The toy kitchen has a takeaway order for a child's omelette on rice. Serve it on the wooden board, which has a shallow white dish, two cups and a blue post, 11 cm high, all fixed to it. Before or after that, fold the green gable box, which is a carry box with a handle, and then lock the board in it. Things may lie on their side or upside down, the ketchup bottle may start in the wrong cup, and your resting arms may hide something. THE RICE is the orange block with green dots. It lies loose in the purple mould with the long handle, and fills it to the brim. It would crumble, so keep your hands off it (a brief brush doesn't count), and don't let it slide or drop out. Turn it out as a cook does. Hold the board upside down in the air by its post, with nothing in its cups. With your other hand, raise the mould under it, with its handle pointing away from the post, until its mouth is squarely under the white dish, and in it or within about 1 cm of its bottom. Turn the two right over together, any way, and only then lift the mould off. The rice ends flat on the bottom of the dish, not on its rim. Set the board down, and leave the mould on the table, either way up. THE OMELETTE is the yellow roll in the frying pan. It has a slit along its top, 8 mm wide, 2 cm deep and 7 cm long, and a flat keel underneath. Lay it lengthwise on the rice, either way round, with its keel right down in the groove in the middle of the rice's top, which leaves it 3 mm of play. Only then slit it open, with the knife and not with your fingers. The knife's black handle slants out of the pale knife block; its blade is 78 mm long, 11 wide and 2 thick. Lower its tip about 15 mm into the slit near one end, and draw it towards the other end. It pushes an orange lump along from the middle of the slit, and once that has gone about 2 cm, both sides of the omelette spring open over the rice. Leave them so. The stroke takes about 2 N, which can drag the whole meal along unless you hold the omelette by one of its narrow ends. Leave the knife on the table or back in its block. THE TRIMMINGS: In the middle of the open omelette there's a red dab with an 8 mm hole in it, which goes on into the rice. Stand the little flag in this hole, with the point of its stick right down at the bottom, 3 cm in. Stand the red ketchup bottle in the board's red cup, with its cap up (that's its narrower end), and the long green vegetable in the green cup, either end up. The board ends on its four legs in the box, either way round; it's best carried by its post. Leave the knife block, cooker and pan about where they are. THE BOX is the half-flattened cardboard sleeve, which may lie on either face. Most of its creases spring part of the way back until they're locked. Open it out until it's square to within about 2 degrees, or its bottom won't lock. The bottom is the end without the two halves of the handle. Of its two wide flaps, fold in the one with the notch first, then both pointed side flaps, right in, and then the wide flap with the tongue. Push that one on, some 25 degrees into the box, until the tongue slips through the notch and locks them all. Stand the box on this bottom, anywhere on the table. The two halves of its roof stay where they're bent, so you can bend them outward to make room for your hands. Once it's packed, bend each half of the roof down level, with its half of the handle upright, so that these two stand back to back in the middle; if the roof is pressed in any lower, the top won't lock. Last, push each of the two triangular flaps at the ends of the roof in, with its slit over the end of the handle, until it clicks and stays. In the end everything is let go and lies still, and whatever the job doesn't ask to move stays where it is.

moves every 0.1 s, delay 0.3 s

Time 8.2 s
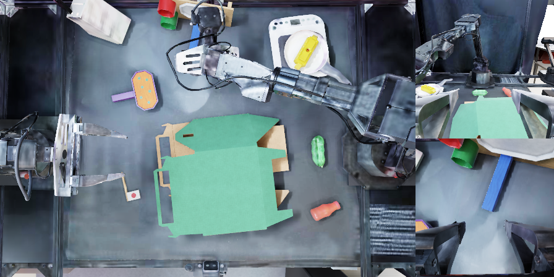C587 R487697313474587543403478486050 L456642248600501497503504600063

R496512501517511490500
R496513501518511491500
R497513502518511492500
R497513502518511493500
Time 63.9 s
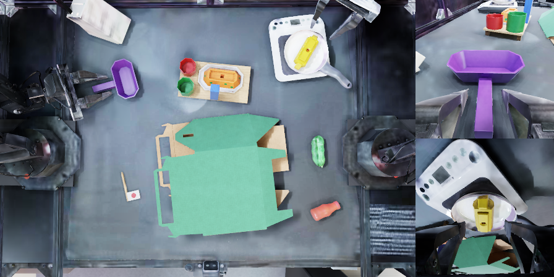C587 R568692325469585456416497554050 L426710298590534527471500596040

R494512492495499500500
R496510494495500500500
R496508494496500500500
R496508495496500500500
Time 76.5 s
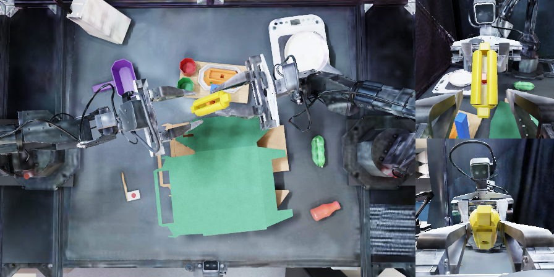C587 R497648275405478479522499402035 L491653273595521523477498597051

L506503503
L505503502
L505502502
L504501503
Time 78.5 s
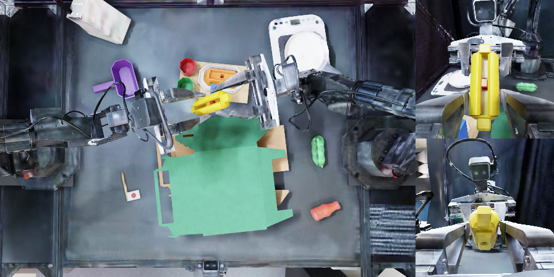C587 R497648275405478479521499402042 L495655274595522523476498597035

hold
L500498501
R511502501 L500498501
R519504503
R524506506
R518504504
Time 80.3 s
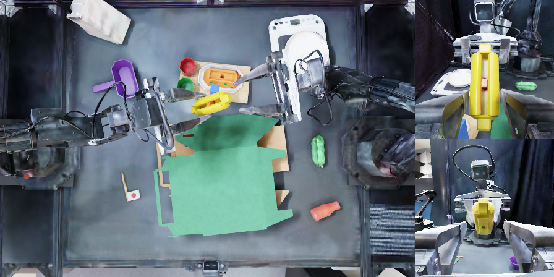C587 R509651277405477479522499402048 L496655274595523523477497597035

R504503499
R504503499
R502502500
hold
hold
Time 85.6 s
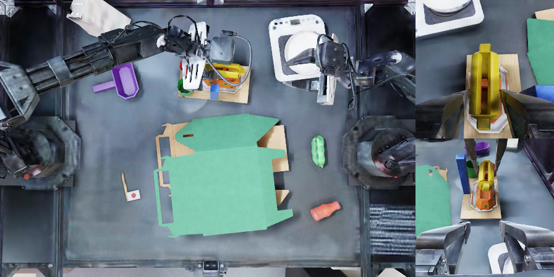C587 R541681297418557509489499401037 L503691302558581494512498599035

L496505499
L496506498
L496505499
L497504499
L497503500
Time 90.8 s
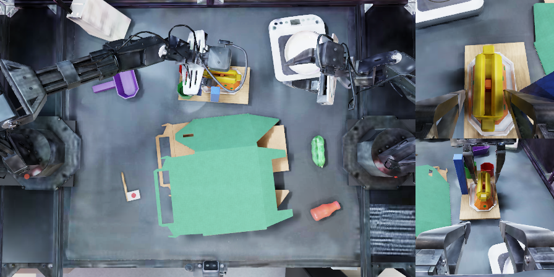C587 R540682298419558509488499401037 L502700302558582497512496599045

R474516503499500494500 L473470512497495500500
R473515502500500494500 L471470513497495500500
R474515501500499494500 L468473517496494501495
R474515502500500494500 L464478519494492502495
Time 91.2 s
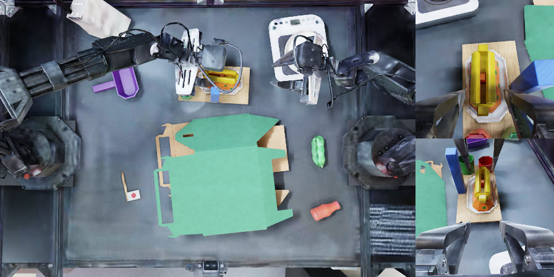C587 R532688299424564509487498401037 L497692301557582495512498599045

R473516502500500494500 L461480521492490503500
R481510501501499496500 L472486516495493502500
R490503501 L472486516494493502500
R496500501 L468487516493492503500
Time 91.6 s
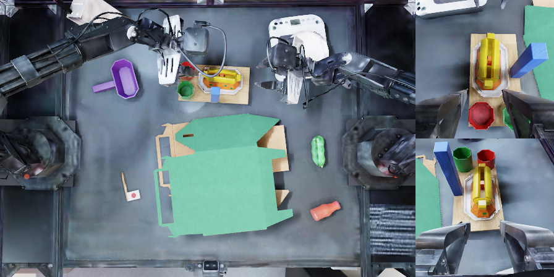C587 R525693299428569508486498401037 L488685305555583494506504600041

R497499500 L461484520491489503500
R497499500 L471487518494491502500
R497499500 L471488517494492502500
R498500499 L469487516493491503500
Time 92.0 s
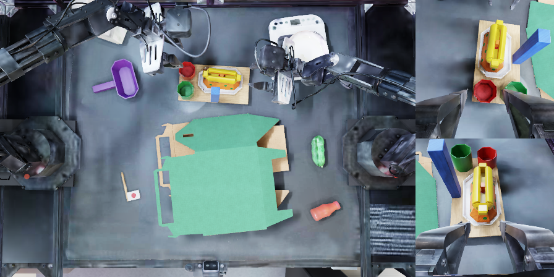C587 R522695299430571508487499401037 L478682309552585491497513599041

L464484521491489503500
L461483526491488503500
L460483525491488503500
L462484522491489503500
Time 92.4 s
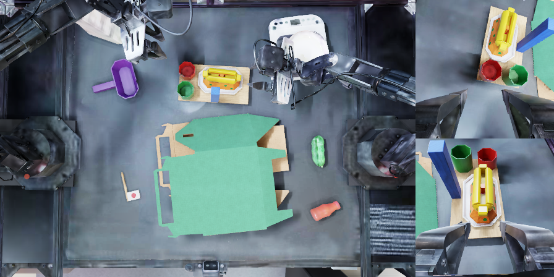C587 R521695299430571508487499401037 L466679314549586486485524596041

L462485522492489503500
L461487522491489503500
L463487522491489503500
L462490522490489504500
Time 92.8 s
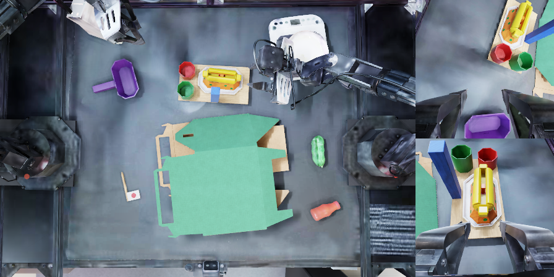C587 R521695299430571508487499401037 L454676320547587482473533590041

L462492522489489505500
L464494521490489504500
L463494521490489504500
L462494522489488504500
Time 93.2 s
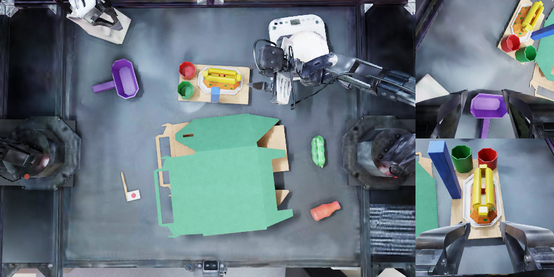C587 R521695299429570508487499401037 L441671327545587477459542581041

L465494521490489504500
L463495520490489504500
L462495520490489504500
L464496519490490504500
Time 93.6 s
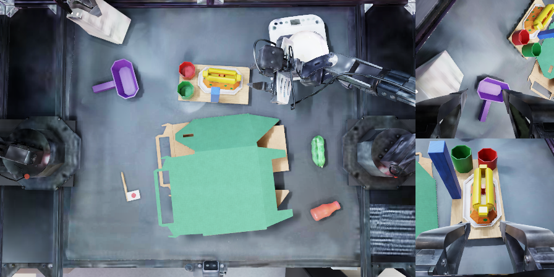C587 R521695299429570508487499401037 L429669333543586472446549568041

L463496520490489504500
L459498522489488505500
L454501524491486505500
L443505528492484506500
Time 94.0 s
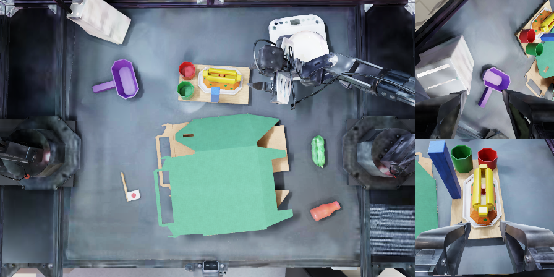C587 R521695299429570508487499401037 L421667337542583464438555556041

L435510531492482507500
L435511530496483506500
L436513528499485505500
L500500500500500500500
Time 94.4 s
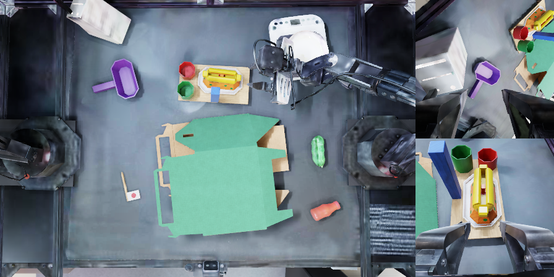C587 R521695299429570508487499401037 L421664338541579455434560546041

L500500500500500500500
L499502501
L497500501
L497500500
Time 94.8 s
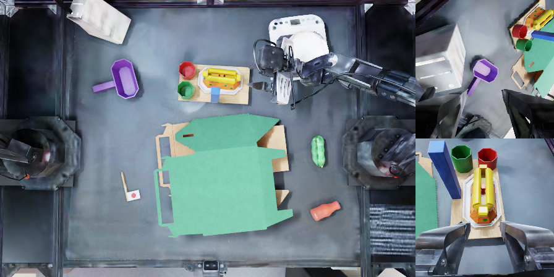C587 R521695299430570508487499401037 L422664338540579454434560545041

L497500500
L496500500
L500505498507502497500
L503509496514505494500
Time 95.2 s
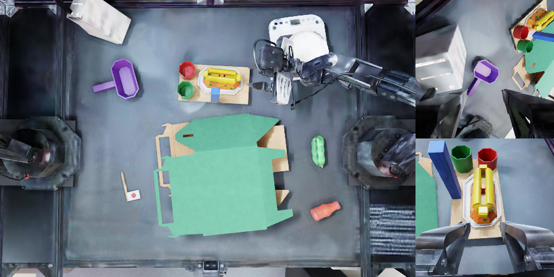C587 R521695299430570508487499401037 L422665338540579454433559545041

L506510494520507492500
L507509494521507492500
L516506490518508493500
L525503486515509494500
L533501482513510494500
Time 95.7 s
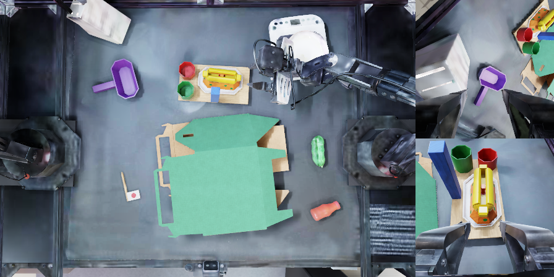C587 R521695299430570508487499401037 L423669337543583464440556558041

L537501481513511494500
L535499477512510494500
L535497474512509494500
L522495482508505496500
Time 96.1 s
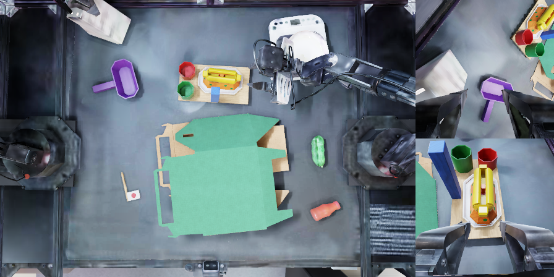C587 R521695299430570508487499401037 L432672332545586474451548573041

L504488482502495498500
L487481481497486500500
L482480484494480500500
L481483489493478500500
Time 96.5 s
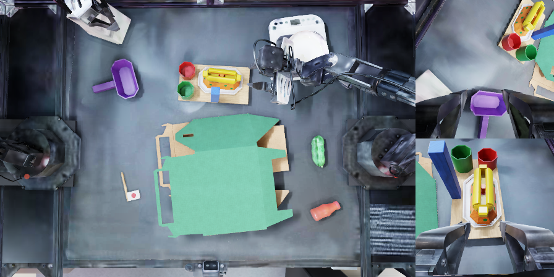C587 R521695299430570508487499401037 L442672324546586480459541582041

L483487493492478500500
L484488494492478501500
L485490496491479501500
L485491497491479500500
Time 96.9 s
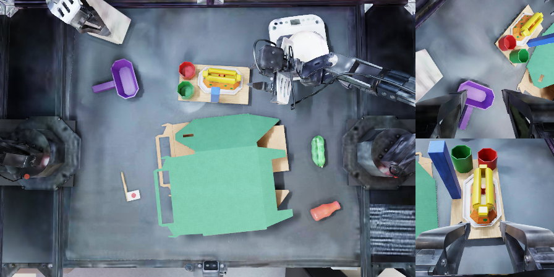C587 R521695299430570508487499401037 L437666319549586485442545567041

L485493498491478500500
L485493500491478500500
R493505500 L486493500491479500500
R486511501 L487494500491479500500
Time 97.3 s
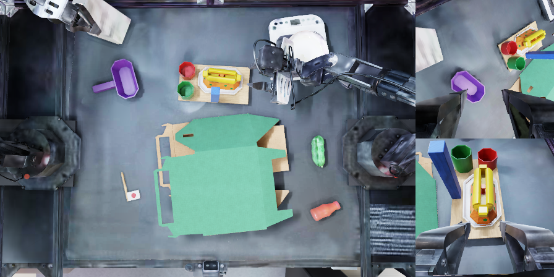C587 R521695299430570508487499401037 L432662317551585489426550545041

R485511501 L487495500490479500500
R487508500 L487495501490479499500
R491505500 L487496502490478499500
R492502500 L487496502490478499500
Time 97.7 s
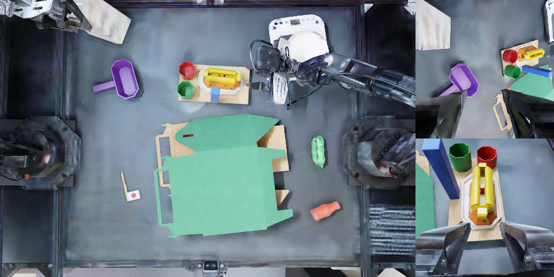C587 R518698299430571509487499401037 L428659317553584494417553514041

R494501499 L487496503490479499500
R496500500 L487497503490479499500
R497500499500500501471 L487497503490479499500
R497499499500500501471 L488497503490479499500
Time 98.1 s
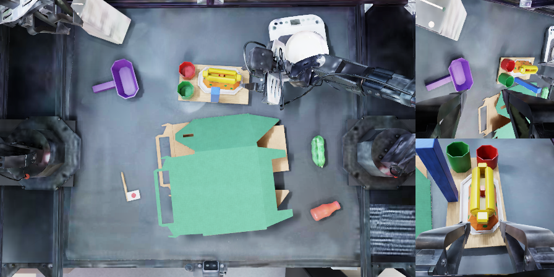C587 R517699300430571509487499401037 L424658317555584498417554489041

R497499499500500501483 L488498504490479498500
R498500499500500500495 L488499503489479498500
R498499499500500500495 L488499504489479498500
R498500498500500500494 L488499504489479498500
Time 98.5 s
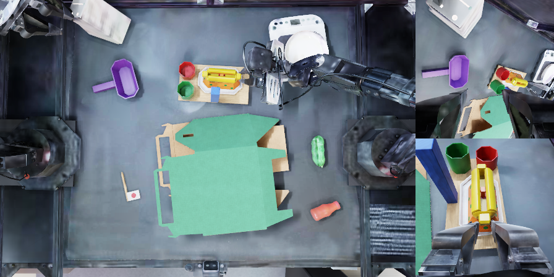C587 R516699300429570509487499401014 L421656318555583502424552462041

L488500504489479498500
L487500504489479498500
L487500505489479498500
L488500505489480497500
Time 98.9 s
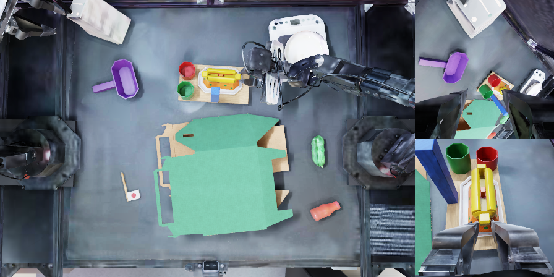C587 R516699300430570509486499401014 L417655319556583506438547437041

L488501505488480497500
L487502505488479497500
L487501505488479497500
L488502505488480497500
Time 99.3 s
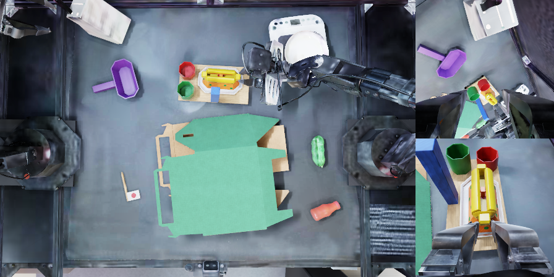C587 R516699300429570509486499401014 L413654320556582510460538417041

L488502505488480497500
L489503505488480497500
L489503505489481497500
L489502505490483497500
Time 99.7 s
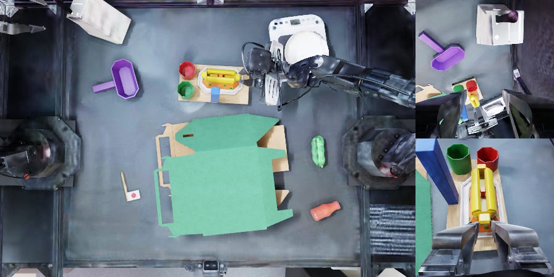C587 R515699300429570509486499401014 L409654322556582513484527405041

L491503505491486497500
L491503504491486497500
L491504505490486497500
L491504505491487497500
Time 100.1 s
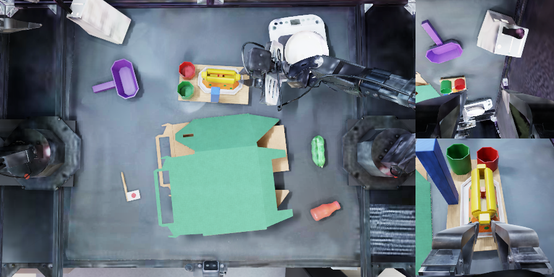C587 R515699300429570509486499401014 L406654323556582516505516401041

L494504504494492498500
L496503503497496499500
L498504502498498500500
L498504503
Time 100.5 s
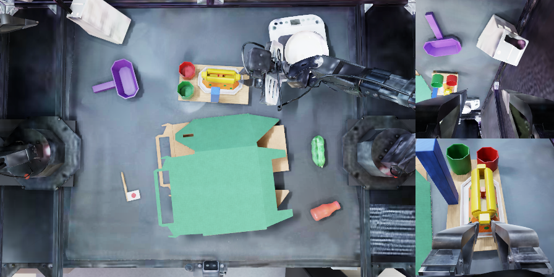C587 R515699300429570509486499401014 L404654324556581517518508402041

L498504502
L498504502
L498504502
L498503501
